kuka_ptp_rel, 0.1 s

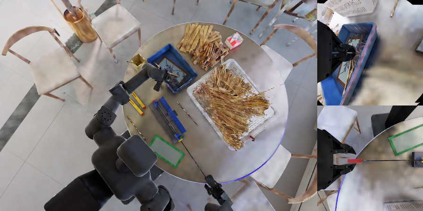R joints 46 -68 -26 -112 10 15 68, 286 -462 109, 1 12 -99, 100 -9 0, 37. L joints -37 26 -13 -61 -112 -58 -31, 586 330 48, 45 -3 -89, -32 93 -19, 4. Camera 182 -24 1450, 13 16 -98, 78 -62 0

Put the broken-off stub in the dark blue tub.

R: GRIP(37.8)
L: PTP_REL {A1 -0.12, A2 0.13, A3 -0.25, A4 0.15, A5 -0.18, A6 -0.09, A7 0.56}
L: GRIP(25.9)
